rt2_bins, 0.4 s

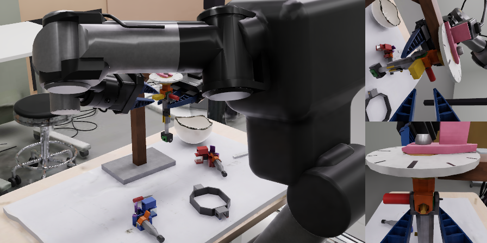R 391 -3 264, -3 99 -15, 100 4 2, 33. L 366 65 310, 2 -94 -34, -37 -33 87, 22. Camera -554 884 768, 65 -65 -40, -71 -70 0

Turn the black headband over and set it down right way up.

0 128 119 129 128 128 128 172 128 128 128 128 128 128 199
